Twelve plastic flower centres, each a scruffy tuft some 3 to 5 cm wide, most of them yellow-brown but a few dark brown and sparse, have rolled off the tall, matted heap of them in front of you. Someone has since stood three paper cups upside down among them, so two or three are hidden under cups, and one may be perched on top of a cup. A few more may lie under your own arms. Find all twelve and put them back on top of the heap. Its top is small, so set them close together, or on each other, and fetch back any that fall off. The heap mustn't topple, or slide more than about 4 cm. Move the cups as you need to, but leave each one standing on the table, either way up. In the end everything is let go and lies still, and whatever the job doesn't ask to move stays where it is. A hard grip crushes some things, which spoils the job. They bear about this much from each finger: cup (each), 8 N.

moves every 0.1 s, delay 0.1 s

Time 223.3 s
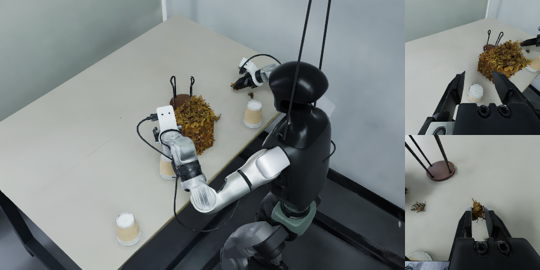C547 R534777572426561529536500593020e590744519 L473737477478549584597499526049e503730406

hold
R493491489500496501500
R485482478500492502500
R474470465501487504500
R470466458501485505500
R469464453501483506500
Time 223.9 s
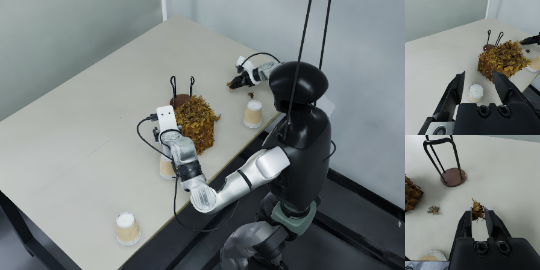C547 R528770565421558522527500596020e590744519 L473737477478549584597499526049e503730406

R470463451501483506500
R470464450500483505500
R470464448500483504500
R475472453499486502500
R480478458499488501500
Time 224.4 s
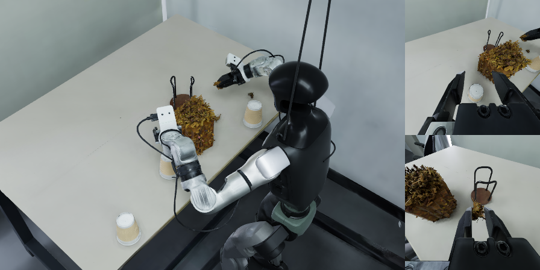C547 R515753545414550503503500600020e587743520 L473737477478549584597499526049e503730406

R483482463498490500500
R489489475499493500500
R489490474499493499500
R487489471499492499500
R483484464499490499500
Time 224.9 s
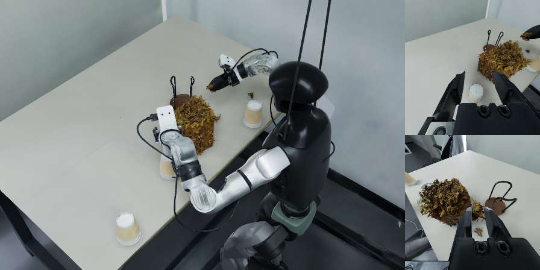C547 R508745531414549491490500599020e581741520 L473737477478549584597499526049e503730406

R489492474499494499500
R489495473499494499500
R487495470499493499500
R485493466499491499500
R490497475500494498500
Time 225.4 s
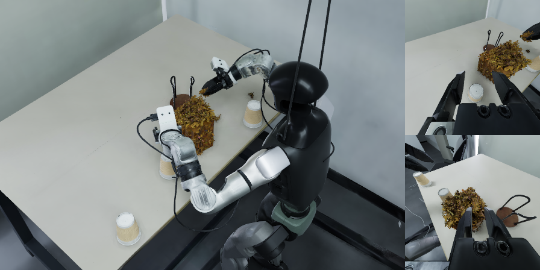C547 R502740518415549481478501598020e573738519 L473737477478549584597499526049e503730406

R492504480500496499500
R493508483500496499500
R493509483499496500500e498504497
R494508487499497500500
R495507487499497500500
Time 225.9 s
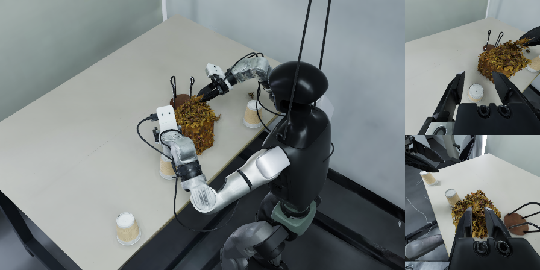C547 R499741511417550476472500596020e569738518 L473737477478549584597499526049e503730406

R496508492
R498509494
R499509495
R498508496
R498506497
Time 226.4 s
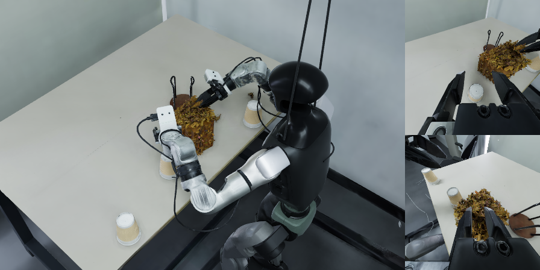C547 R498744508418551474470501595020e570740517 L473737477478549584597499526049e503730406

R498504498499500501514
R498503498499500501511
R498501498499500501507e503498502
Re502497503
R499501497
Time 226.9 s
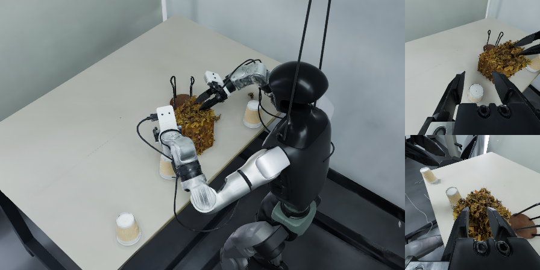C547 R498745508417550475471500596030e571741517 L473737477478549584597499526049e503730406

R498500497
hold
hold
hold
hold
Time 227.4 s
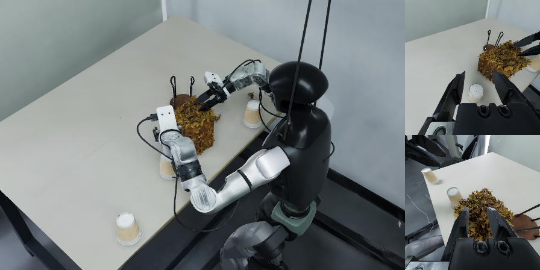C547 R498746507417550474470501595030e571741517 L473737477478549584597499526049e503730406

hold
hold
R500494500
R500488500
R509488513500503499500
R517491526500506498500
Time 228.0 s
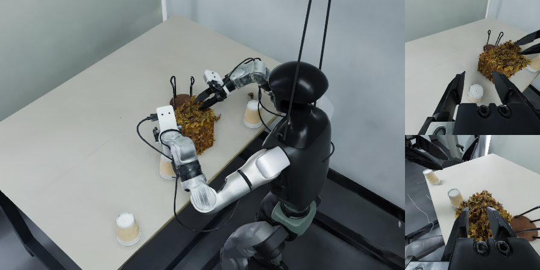C547 R498743508417549474470501595030e571739518 L473737477478549584597499526049e503730406

R517494526500506498500
R518502523500505499507
R520509525499505499507
R523512531500506500500e533501507
R515505522500503501500e524499505
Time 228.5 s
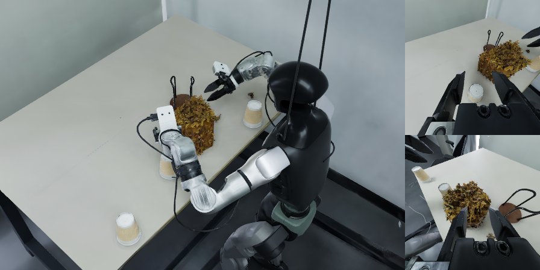C547 R506744520417553482480501598036e579738521 L473737477478549584597499526049e503730406

R516507522500503501508
R517511523499504501508
R523514532500507500505
R516507525501505501500
R517507525501505501507
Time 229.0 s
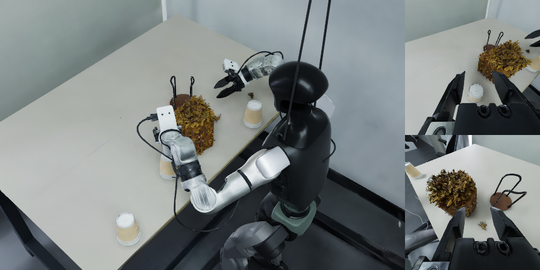C547 R515750531416553487486502599044e589738522 L473737477478549584597499526049e503730406

R520509527501506500507
R525512533501508499505
R518507526501506500500
R518508526501507500500
R522510528501508500500
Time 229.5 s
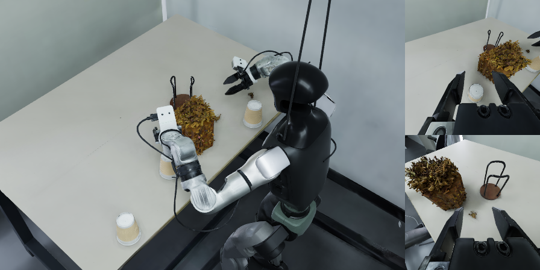C547 R523755541416554494494502600051e597739521 L473737477478549584597499526049e503730406

R527512533501509499500
R520507525501507499500
R521508525501507499500
R524512526501508498500
R530515532501510498500
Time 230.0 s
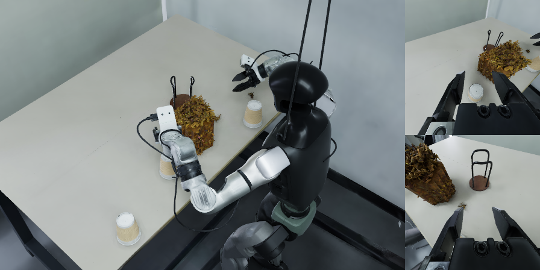C547 R532760551417556503505502600051e601739520 L473737477478549584597499526049e503730406

R522509524501507499500
R522512523501507498500
R524517524501508498500
R528522527501510497500
R522516521500508498500
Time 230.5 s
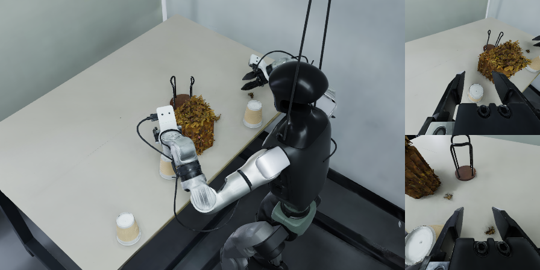C547 R541767561420558512516502599051e604739519 L473737477478549584597499526049e503730406

R516517514500505499500
R513518510500503499500
R512519508500503499500
R511517507500502498500
R509514505
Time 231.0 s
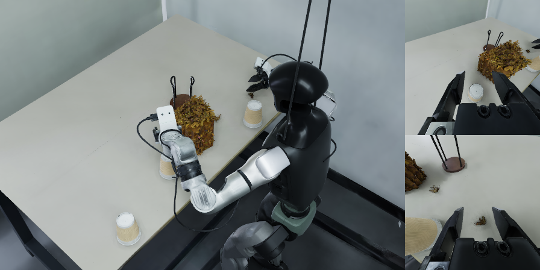C547 R547774567421559518523502597051e603741518 L473737477478549584597499526049e503730406

R508512504500501499500
R507509503
R506508503500501499500
R506508503
R505509502500501499500
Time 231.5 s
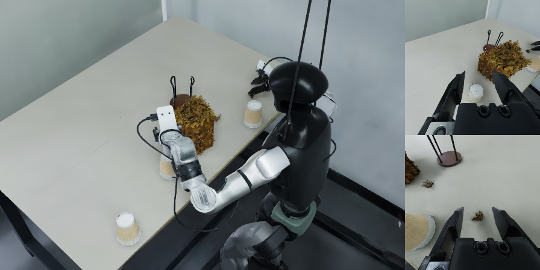C547 R549779568422559519525501597051e602742518 L473737477478549584597499526049e503730406

R504506502
R503504501
R503502501
R502501499
R502501499
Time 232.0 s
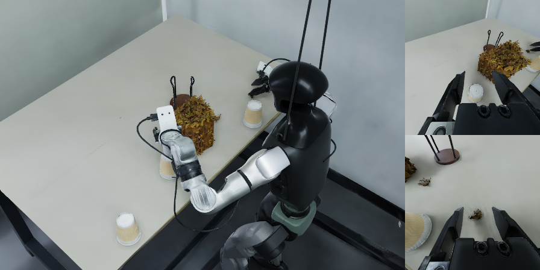C547 R550780569422559520526501597051e602743518 L473737477478549584597499526049e503730406

hold
R502501500
R502501500
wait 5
R501511500500500500495
R501522500500500500495
R500525500500500500494
